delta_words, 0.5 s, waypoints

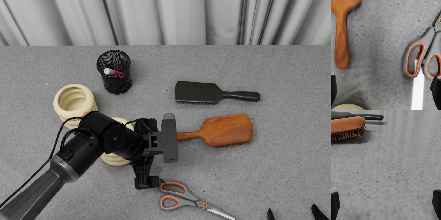R 292 820 172, -10 33 94, 99 0 10, 100. L -22 747 281, 41 91 12, 5 11 -99, 99. Camera 861, -1 88 48, 100 1 0

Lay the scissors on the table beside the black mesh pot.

R right 0 L right 6 down 21 near 38 tipnear 3 cw 8 tipleft 3 open 1
